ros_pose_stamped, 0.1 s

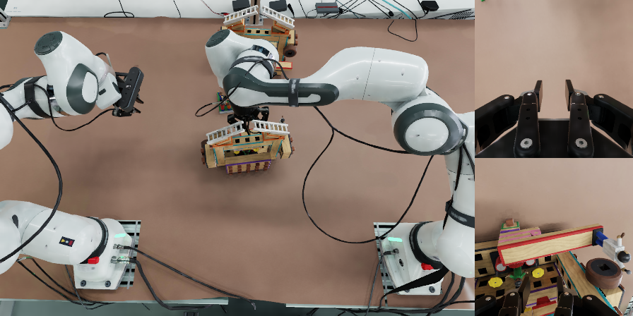R 351 10 159, -28 -30 -91, 10 -95 28, 35. L 418 398 209, 10 -21 -97, -96 25 -16, 31. Camera -49 58 1044, 33 1 -95, 1 -100 -1
right_pose: {position: {x: 0.3513, y: 0.0099, z: 0.1595}, orientation: {x: 0.977, y: 0.027, z: -0.148, w: 0.148}}
right_gripper: {position: 0.0354}
left_pose: {position: {x: 0.4177, y: 0.3985, z: 0.2087}, orientation: {x: 0.603, y: -0.789, z: 0.117, w: 0.024}}
left_gripper: {position: 0.0309}

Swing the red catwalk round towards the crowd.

right_pose: {position: {x: 0.3499, y: 0.0043, z: 0.1364}, orientation: {x: 0.975, y: 0.015, z: -0.150, w: 0.164}}
right_gripper: {position: 0.0352}
left_pose: {position: {x: 0.4179, y: 0.3986, z: 0.2085}, orientation: {x: 0.602, y: -0.789, z: 0.117, w: 0.024}}
left_gripper: {position: 0.0310}
